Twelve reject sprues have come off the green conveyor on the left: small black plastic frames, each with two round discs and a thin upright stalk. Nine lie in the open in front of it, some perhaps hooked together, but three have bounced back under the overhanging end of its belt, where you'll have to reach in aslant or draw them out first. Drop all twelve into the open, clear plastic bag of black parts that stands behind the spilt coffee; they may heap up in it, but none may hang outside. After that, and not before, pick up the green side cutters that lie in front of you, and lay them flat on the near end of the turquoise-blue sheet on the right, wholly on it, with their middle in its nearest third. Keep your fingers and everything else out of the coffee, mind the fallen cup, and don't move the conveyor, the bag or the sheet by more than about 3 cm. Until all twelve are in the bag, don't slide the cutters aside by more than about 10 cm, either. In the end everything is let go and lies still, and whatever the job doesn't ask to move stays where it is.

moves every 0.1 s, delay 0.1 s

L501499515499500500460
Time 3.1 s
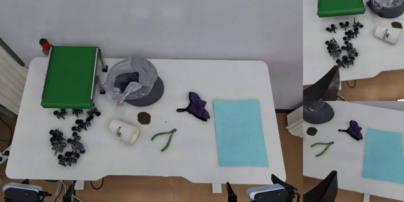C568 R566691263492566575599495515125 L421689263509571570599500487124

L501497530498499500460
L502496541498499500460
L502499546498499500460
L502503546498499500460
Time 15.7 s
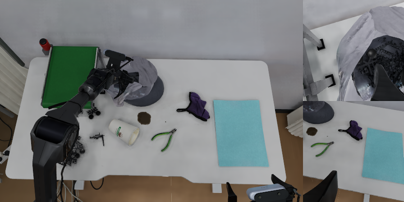C568 R566691263492566575599495515125 L466729372520584551594498466027

hold
L489500489500497499500
L478499479500493498500
L470499473500491497500
L466500472500490497500
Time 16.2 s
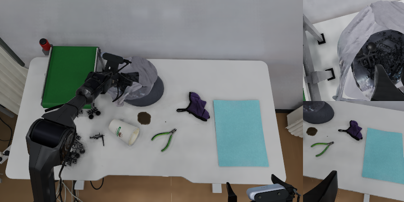C568 R566691263492566575599495515125 L463728367520584551595496469027

L464501472500489497500
L465501472501489497500
L465502472501489497500
L465503472501489497500
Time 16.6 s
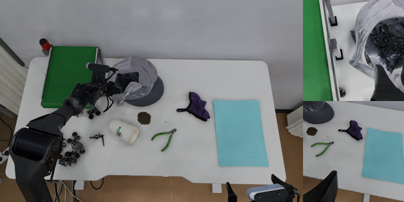C568 R566691263492566575599495515125 L452727358516584552598493480027

L465504471501489497500
L465506471501488497500
L465506471501488497500
L465507471500488497500
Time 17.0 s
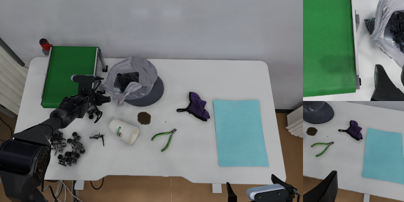C568 R566691263492566575599495515125 L441728348512583554599490493027

L465507471501487498500
L465509471501487498500
L466509471501486497500
L465511471501485497500
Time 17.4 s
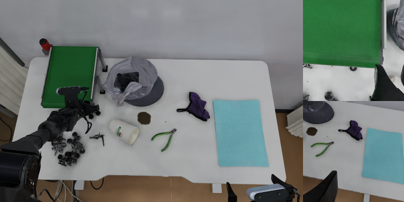C568 R566691263492566575599495515125 L430730338507583555599487506027

L465512471501485498500
L465513472501485498500
L465514472501484498500
L465516473501483497500
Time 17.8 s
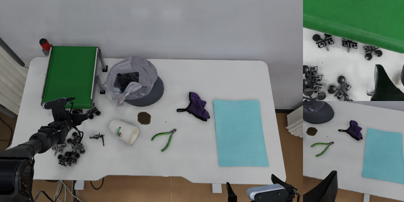C568 R566691263492566575599495515125 L419733329500583556596485522027

L465517473501483497500
L466521475501482497500
L468526477501483498500
L471528478501485498500
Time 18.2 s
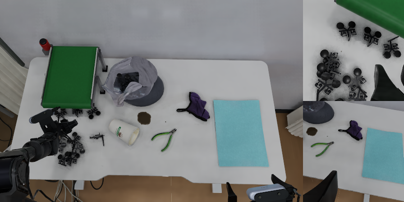C568 R566691263492566575599495515125 L408738322492582557590481540027

L478521483500489499500
L484521489500492499500
L488522494500495499500
L490522494499495499500
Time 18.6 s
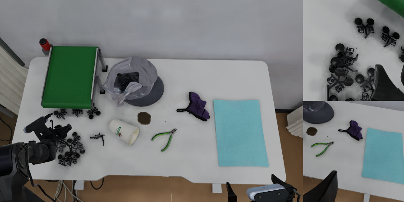C568 R566691263492566575599495515125 L401744318487582556584479550027

L491519495499496500500
L493516496
L493513497
L493511498501497500500
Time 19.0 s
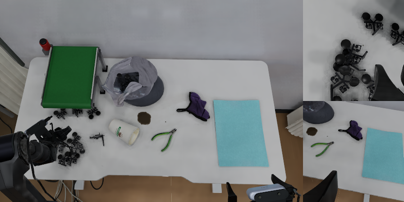C568 R566691263492566575599495515125 L400750317486583555583479553027

L493511499
L493511500
L493510500
L495507499
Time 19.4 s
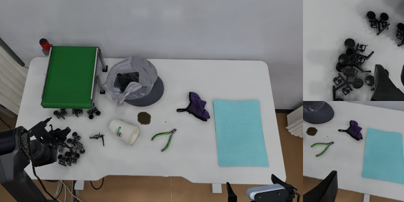C568 R566691263492566575599495515125 L398753317485582555581479554027

L496504499
L497503499
L497503499
L498503499
L498503498
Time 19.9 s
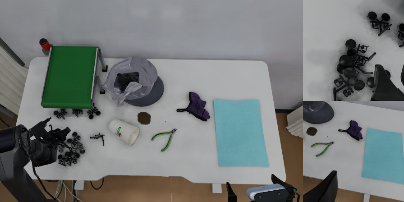C568 R566691263492566575599495515125 L397753317485582555581479554027

L498502499
L499501499
hold
hold
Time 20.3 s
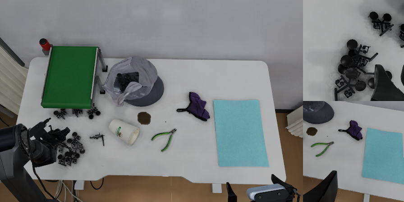C568 R566691263492566575599495515125 L397754317484582555581479555027

hold
L495513505499499500500
L490526512499498500500
L490524513
L492520514
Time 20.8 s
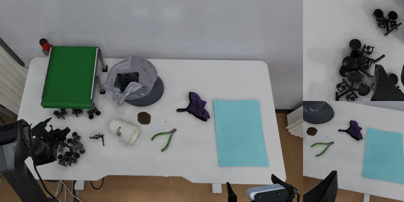C568 R566691263492566575599495515125 L395759319484583554580479556027

L493519514
L495516513
L496512511
L498506507500500501487
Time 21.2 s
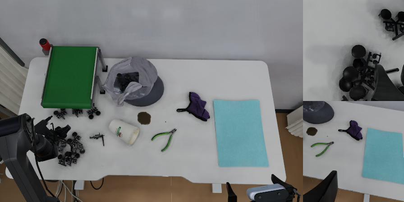C568 R566691263492566575599495515125 L394766323483583554580479557027

L499502504500500501487
L500500502500500500493
hold
hold
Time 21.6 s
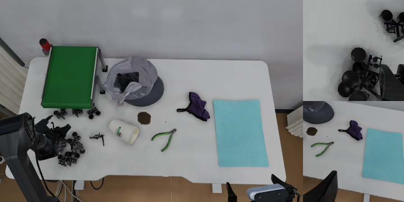C568 R566691263492566575599495515125 L393767324483583554580479556015

hold
L500500500500500500485
L500500499500500500485
hold
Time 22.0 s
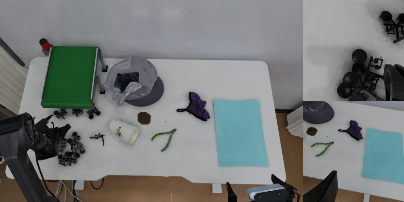C568 R566691263492566575599495515125 L393767324483582554580479556004

hold
hold
L500490499
L500479499
L501459499
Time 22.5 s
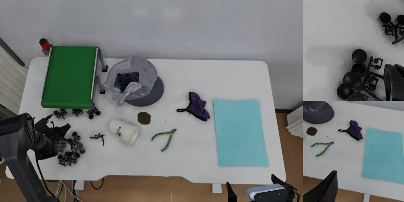C568 R566691263492566575599495515125 L393765325483582555580479556004

L501445497
L501461495
L501482494
L501497493
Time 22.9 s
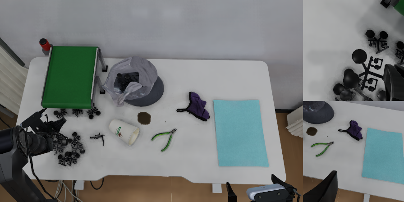C568 R566691263492566575599495515125 L393751326483581556580479556004

L500499494
L500499495
L500499496
L499499497
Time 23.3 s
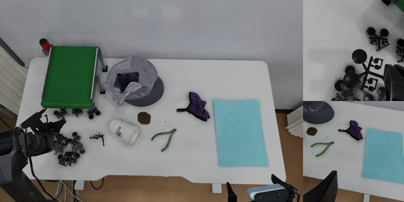C568 R566691263492566575599495515125 L393750325483582555580479556004

L499499498
hold
hold
hold
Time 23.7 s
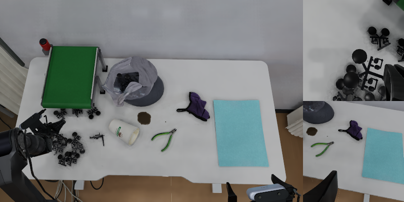C568 R566691263492566575599495515125 L393750324483582554580479556004

hold
L511483506501504500497
L521465513502507500497
L532457519502511500497
L539458523502513500497
L543461528503514500497
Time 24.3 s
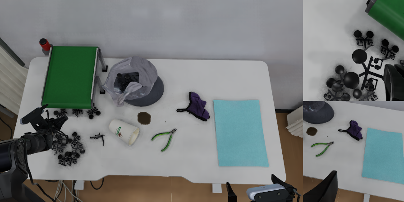C568 R566691263492566575599495515125 L400740327487582556584478550004

L546462531503515500497
L543468529503513499497
L540474527503512499497
L535478524503510499497
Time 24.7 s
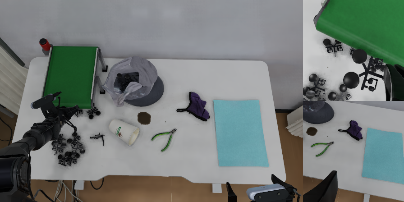C568 R566691263492566575599495515125 L414729335497580559591477535004

L536480524503510499497
L537480525503510499497
L536481525503509499497
L537483525503509499497
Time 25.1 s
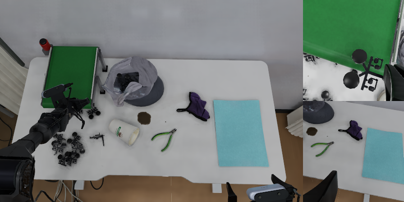C568 R566691263492566575599495515125 L425723342505579561594475525004

L539486525502509499497
L538489523502509499497
L539490523502509499497
L540491524502509499497
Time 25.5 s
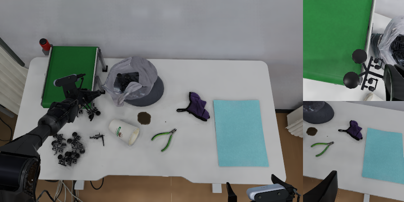C568 R566691263492566575599495515125 L436719349511577562595474515004

L539491524502509500497
L540492524502508499497
L541494525502508499497
L540495524502507499497
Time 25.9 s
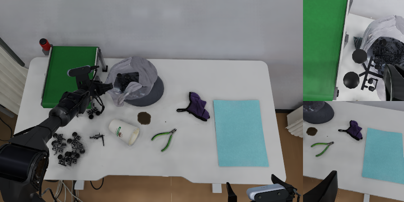C568 R566691263492566575599495515125 L448717356518576562596473506004

L541497524502507499497
L541498524502507499497
L540499523502507499497
L541502523502507499497
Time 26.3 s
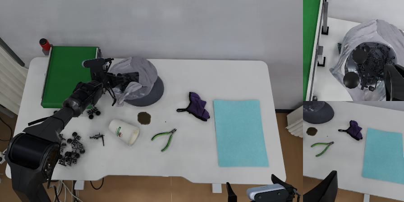C568 R566691263492566575599495515125 L461716363523575562596472499004

L542505523502507499497
L540506522502507499497
L539512520502506499497
L538518520502505498497
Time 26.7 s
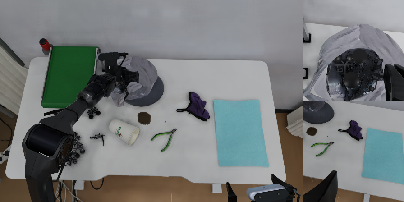C568 R566691263492566575599495515125 L472719370527574561596472492004

L536520518502504498497
L530526515501504498497
L526530513501503498497
L520525511502503499497
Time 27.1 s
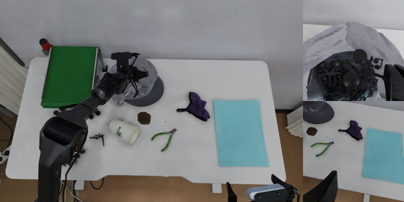C568 R566691263492566575599495515125 L481728374530575559595471488004

L516524509503502498497
L514524508504501498497
L512518507504501498497
L511513506503501498497
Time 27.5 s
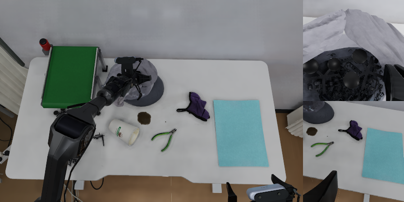C568 R566691263492566575599495515125 L484739375530575558595471488004

L510504506503501498525
L509497506504501498525
L509494505504501498517
L509494505504501498500
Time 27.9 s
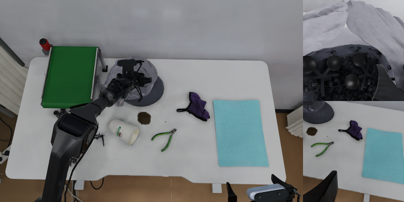C568 R566691263492566575599495515125 L484743376530575558595471488026

L509495504503501498500
L508495504503501498500
L507496503
L504475502
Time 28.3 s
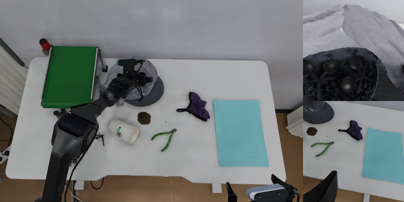C568 R566691263492566575599495515125 L485742376531574560595471487027

L502453501
L501458501
L500472501
L499490499
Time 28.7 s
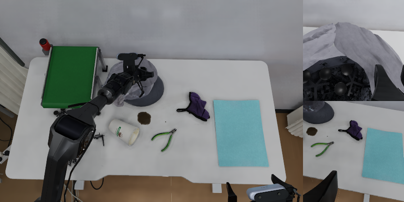C568 R566691263492566575599495515125 L487731378533572561594470485027

L498500496
L499500497
L499500497
L499499498
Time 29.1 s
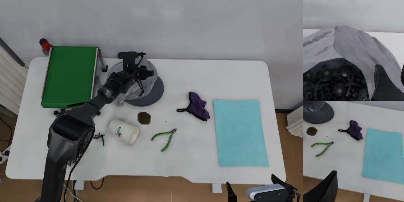C568 R566691263492566575599495515125 L487730378532572561594470486027

L499498499
hold
hold
hold
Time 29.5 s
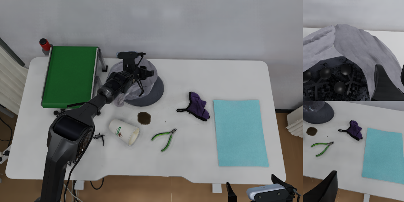C568 R566691263492566575599495515125 L486730377532573560594470486027

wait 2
L489500489499500502500
L479499478498500503500
L472499471498500504500
L469499472499500504500
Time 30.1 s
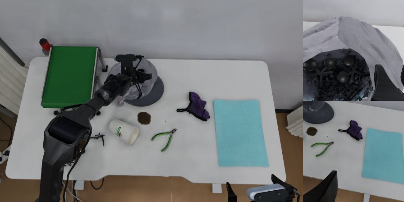C568 R566691263492566575599495515125 L483729372531575558595471486027

L467498473500500504500
L466498473501501505500
L467499473500501505500
L467500473500501505500
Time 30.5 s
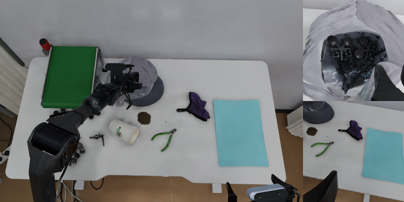C568 R566691263492566575599495515125 L473728361528578556596475487027

L467501473500500505500
L467502472500500504500
L467503472499499504500
L467503472499499504500
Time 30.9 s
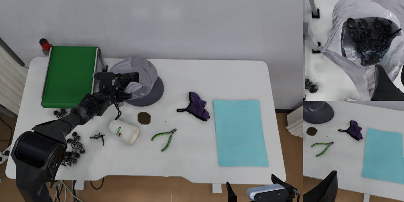C568 R566691263492566575599495515125 L463728351524580555597480487027

L466503472499499504500
L466503472499499504500
L467504472499498504500
L467505472499497504500
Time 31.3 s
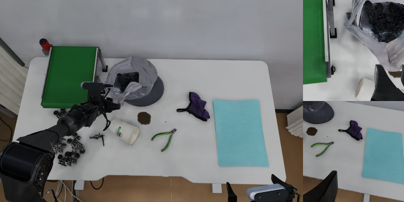C568 R566691263492566575599495515125 L452728341519583553598484489027

L467506472498497504500
L467506472498497504500
L467507472498497504500
L466507471498497505500
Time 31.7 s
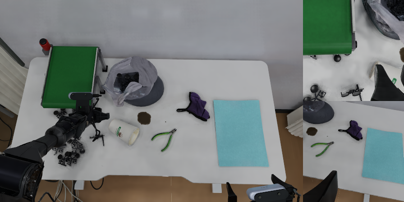C568 R566691263492566575599495515125 L441729331514585551599487494027

L467508471498497505500
L467509472498496505500
L467510472498495504500
L467510472498495504500
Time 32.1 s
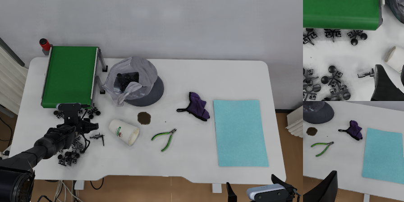C568 R566691263492566575599495515125 L430731321508587548600491499027

L467511472498494504500
L467512472497493504500
L468513472497493504500
L468515472497492504500
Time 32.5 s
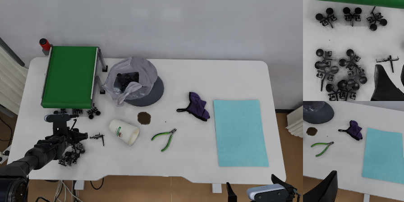C568 R566691263492566575599495515125 L419735312501589546600496507027

L467516473497490503500
L467517474497489503500
L468521475496489502500
L470526475495490502500
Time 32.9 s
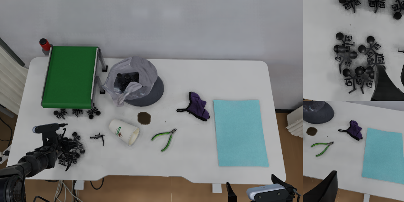C568 R566691263492566575599495515125 L408739304493590542598499518027

L473526477495490502500
L481519483497494502500
L487519489498496501500
L489520492499496500500
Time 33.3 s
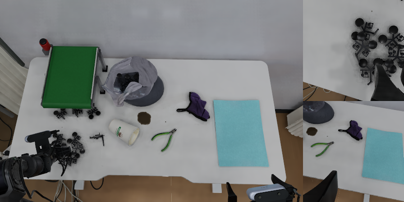C568 R566691263492566575599495515125 L400745298487592538596502528027

L491521493499497500500
L493518494499497500500
L495515494
L496513495
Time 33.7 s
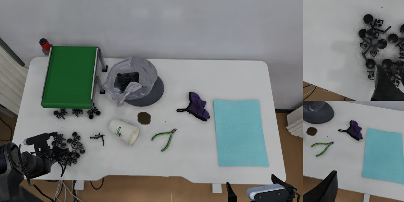C568 R566691263492566575599495515125 L397751297485592537595503532027

L496512495499498500500
L496512496
L496511496
L497510496500499500500
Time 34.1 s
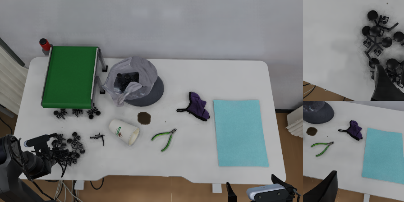C568 R566691263492566575599495515125 L396754296485592536594503533027

L498507497
L499505498
L499504498
L500503497
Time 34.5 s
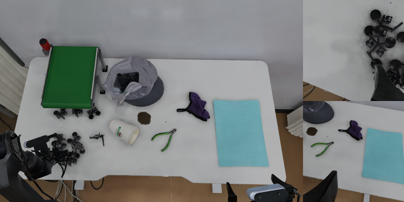C568 R566691263492566575599495515125 L395755296484592536594503534027

L500503497
L500503497
L500503499
L500502499
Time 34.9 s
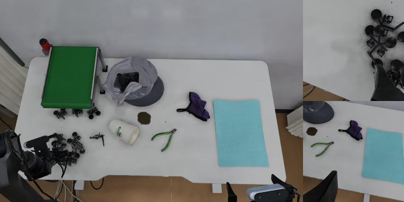C568 R566691263492566575599495515125 L395756296484592536594503535027

hold
hold
hold
L496514501499498500500
L491528503499497500500
